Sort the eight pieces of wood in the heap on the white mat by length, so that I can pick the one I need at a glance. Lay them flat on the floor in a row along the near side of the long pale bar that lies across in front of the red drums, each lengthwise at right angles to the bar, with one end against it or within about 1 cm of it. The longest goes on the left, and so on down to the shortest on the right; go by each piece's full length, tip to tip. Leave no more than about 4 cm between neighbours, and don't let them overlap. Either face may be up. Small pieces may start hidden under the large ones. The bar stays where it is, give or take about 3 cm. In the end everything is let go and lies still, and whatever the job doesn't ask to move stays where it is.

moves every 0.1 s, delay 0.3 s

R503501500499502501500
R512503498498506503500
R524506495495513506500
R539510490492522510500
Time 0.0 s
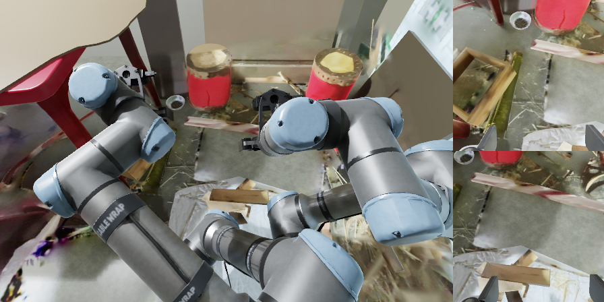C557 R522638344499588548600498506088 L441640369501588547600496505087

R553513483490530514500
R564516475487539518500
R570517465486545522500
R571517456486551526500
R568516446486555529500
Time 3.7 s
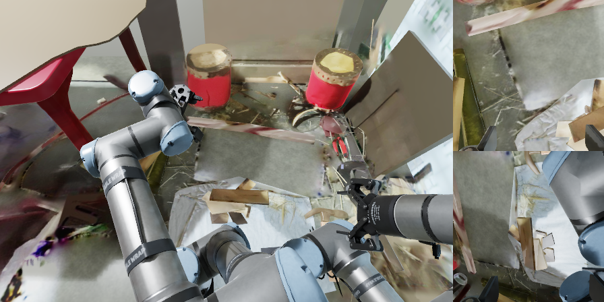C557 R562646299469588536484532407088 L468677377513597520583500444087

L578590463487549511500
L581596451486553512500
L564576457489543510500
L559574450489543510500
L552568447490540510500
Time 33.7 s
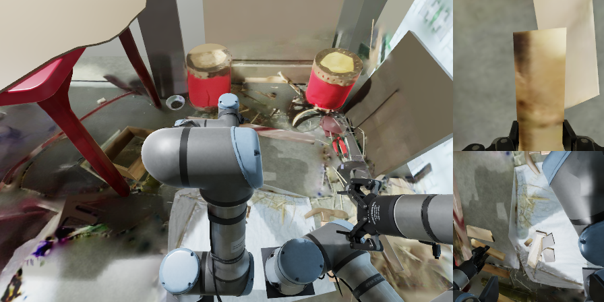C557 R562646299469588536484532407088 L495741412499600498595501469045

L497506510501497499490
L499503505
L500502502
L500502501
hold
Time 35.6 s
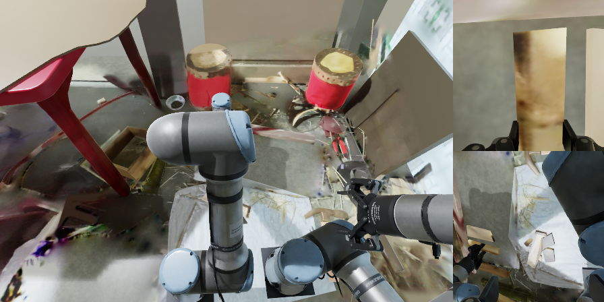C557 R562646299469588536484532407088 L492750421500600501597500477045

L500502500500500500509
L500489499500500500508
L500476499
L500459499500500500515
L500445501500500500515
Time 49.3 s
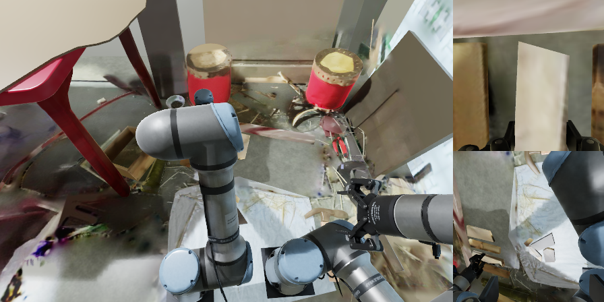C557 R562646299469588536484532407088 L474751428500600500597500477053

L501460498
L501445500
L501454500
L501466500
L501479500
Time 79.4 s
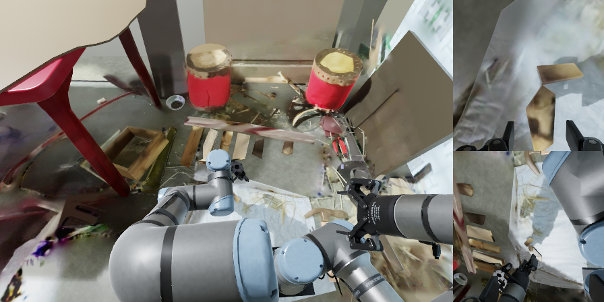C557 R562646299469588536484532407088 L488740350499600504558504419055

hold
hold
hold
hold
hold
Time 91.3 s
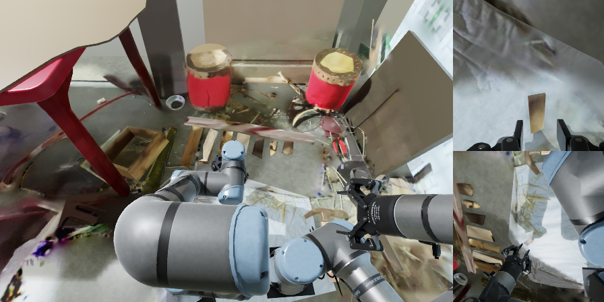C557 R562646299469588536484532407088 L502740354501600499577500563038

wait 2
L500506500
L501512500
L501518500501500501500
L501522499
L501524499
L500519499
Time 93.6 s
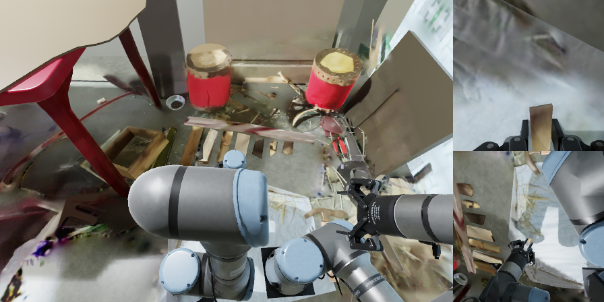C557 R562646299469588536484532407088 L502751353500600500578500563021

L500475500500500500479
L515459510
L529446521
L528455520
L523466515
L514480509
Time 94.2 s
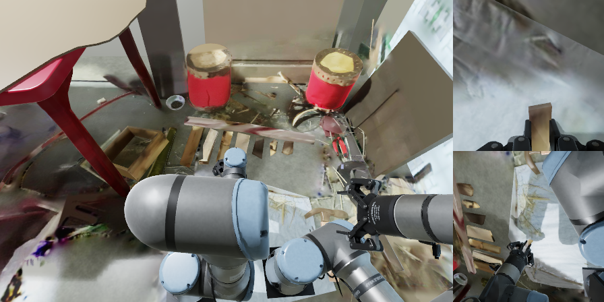C557 R562646299469588536484532407088 L504745355500600500578501563021

L507489504
L503494502
L501497501
L501498501
hold
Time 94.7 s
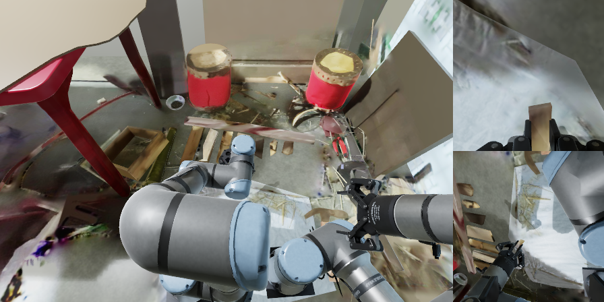C557 R562646299469588536484532407088 L509737359500600500578501563021

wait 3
L501500502
L507498511500504500490
L516496524500508500490
L528494539500514500490
L541492554500520500490
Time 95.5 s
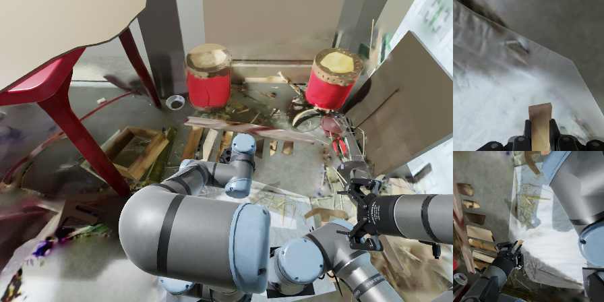C557 R562646299469588536484532407088 L509736359500600500578500563021

L555492567500525500490
L569493576500530500490
L582496582500533500490
L593501583500536500490
L602506580499538500490
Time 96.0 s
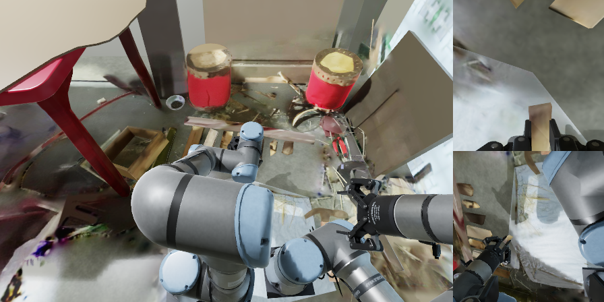C557 R562646299469588536484532407088 L520734375500600500588500548021

L581507560499529500490
L585512554499530500490
L588516548500530500490
L596520545500532500490
L599523540500532500490
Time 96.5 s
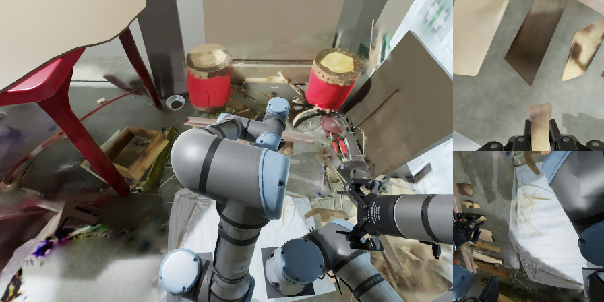C557 R562646299469588536484532407088 L545734399500600500599500515021

L595525532500531500490
L586525524500527500490
L571523516499523500490
L553518510499517500490
L534513505499511500490
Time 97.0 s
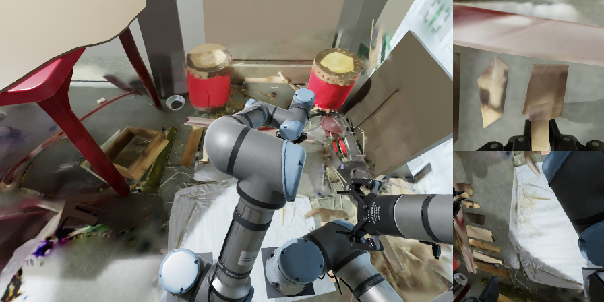C557 R562646299469588536484532407088 L573739412500600500598500483021

L519509503500506500490
L510506501500503501490
L504504500
L502503500
L500503500
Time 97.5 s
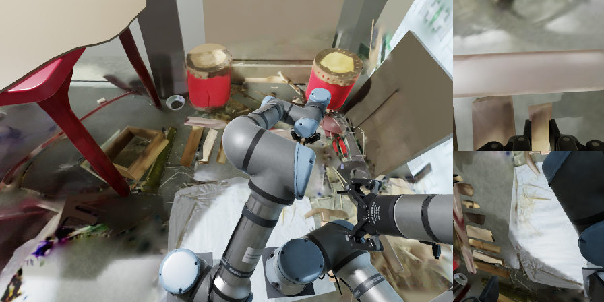C557 R562646299469588536484532407088 L585743416500600500595500469021

L500502500
hold
hold
hold
hold
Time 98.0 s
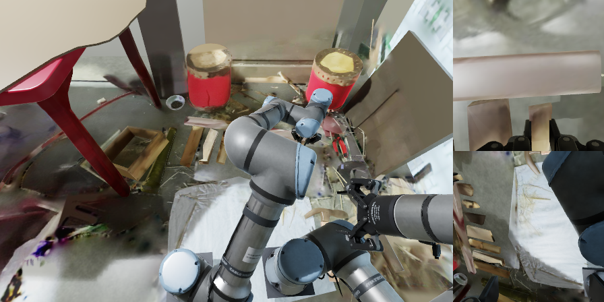C557 R562646299469588536484532407088 L586744416499600500595501469021

hold
L500505502
L501511503
L501516505
L501517505
L501517504
L500514503
L500511502
L500508502500500499514
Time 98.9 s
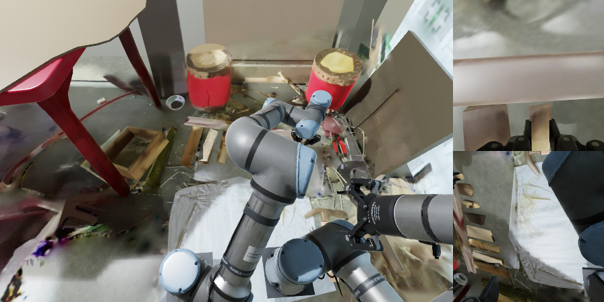C557 R562646299469588536484532407088 L586748416499600500595501469020

L500506501500500499509
L499504501500500499509
L499503500500500500509
L499489500500500500508
L499476500
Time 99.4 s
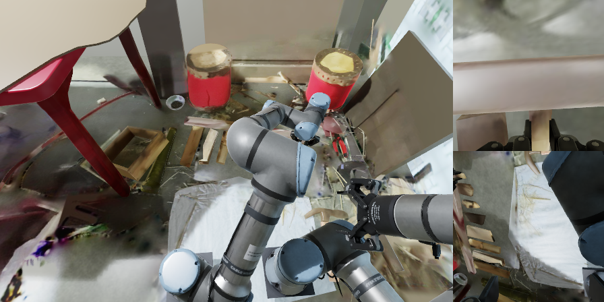C557 R562646299469588536484532407088 L586750417500600500595500468021

L499460500500500500540
L500444502500500500540
L500452502500500500540
L500464502500500500540
L500477501500500500540
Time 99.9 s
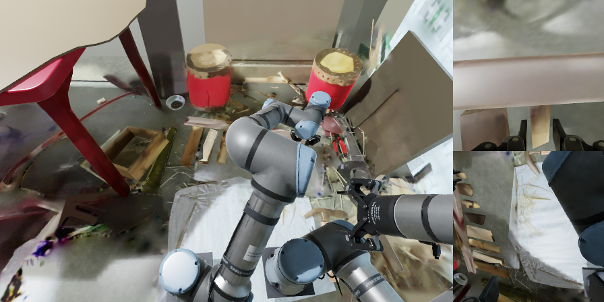C557 R562646299469588536484532407088 L586745416500600500595500468029

L500487501501500499532
L500493501501500499518
L500498501501500499518
L500501500500500500510
L500504500
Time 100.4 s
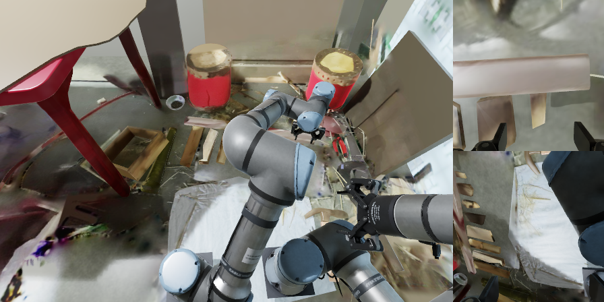C557 R562646299469588536484532407088 L586736417500600500595500468081

L500504500
L500504500
L500504500
L500504500
L500503500
hold
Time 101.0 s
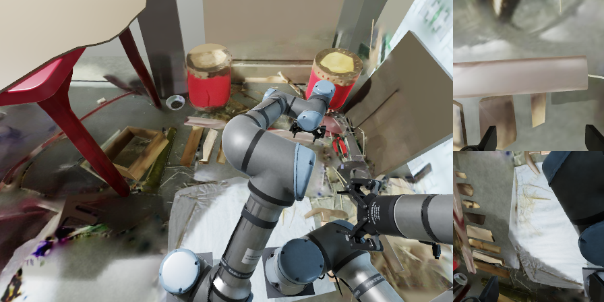C557 R562646299469588536484532407088 L586736417500600500595500468087

hold
hold
hold
hold
L491488503
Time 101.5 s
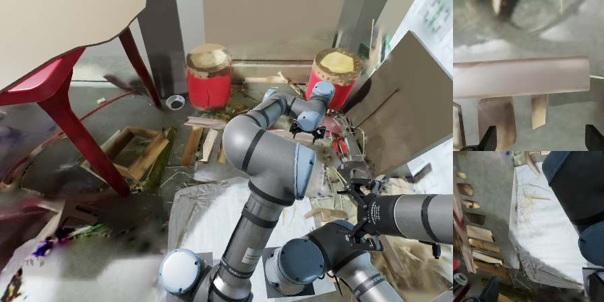C557 R562646299469588536484532407088 L586737417499600500595500468087

L466460512500498500500
L429422521500497500500
L433426520501497499500
L401397519501496499500
L421420513
L393396506500496500500
L416420501
L393401491500496500500
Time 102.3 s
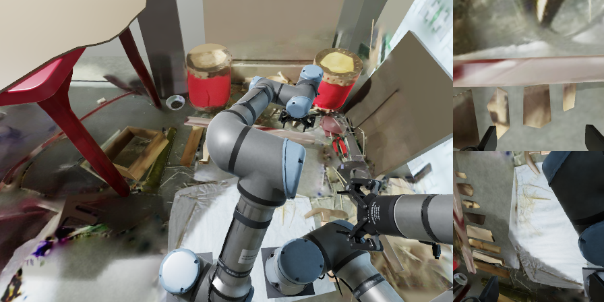C557 R562646299469588536484532407088 L563713422500600500596500471087

L417425490
L403415479500497500500
L403417471500497500500
L423435475
L438448476
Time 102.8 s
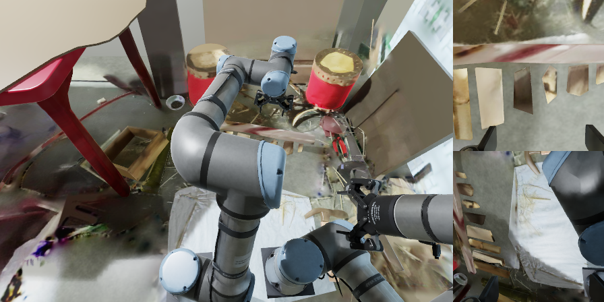C557 R562646299469588536484532407088 L538689420500600500597500475087

L461467483
L477481489
L487489494
L493495497
L496497498
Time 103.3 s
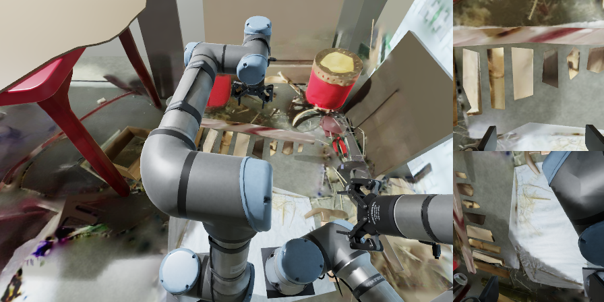C557 R562646299469588536484532407088 L518672413500600500597500476087

L498498499
hold
hold
hold
hold
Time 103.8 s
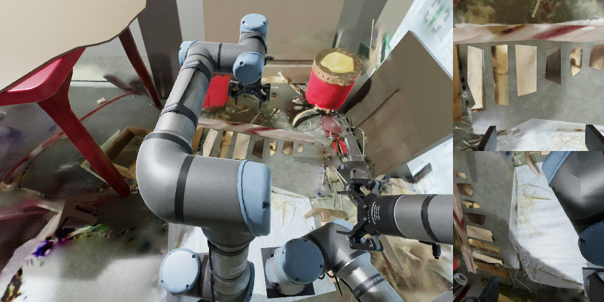C557 R562646299469588536484532407088 L517671412500600500597500477087

hold
hold
hold
hold
hold
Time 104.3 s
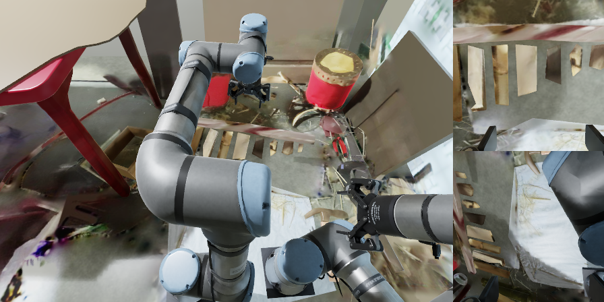C557 R562646299469588536484532407088 L517671412500600500597500477087

hold
hold
hold
hold
hold
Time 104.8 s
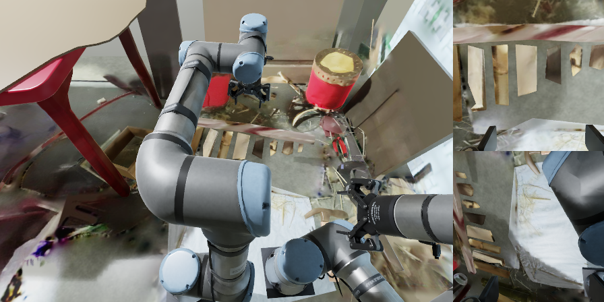C557 R562646299469588536484532407088 L517671412500600500597500477087

hold
hold
hold
hold
hold
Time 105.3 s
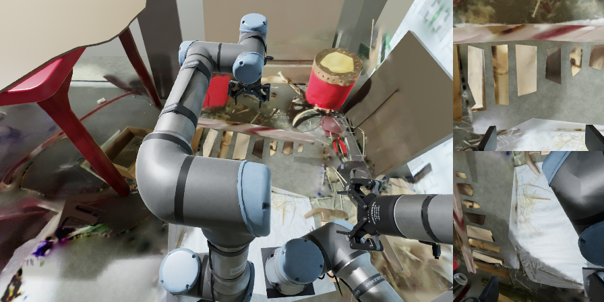C557 R562646299469588536484532407088 L517671412500600500597500476087

done
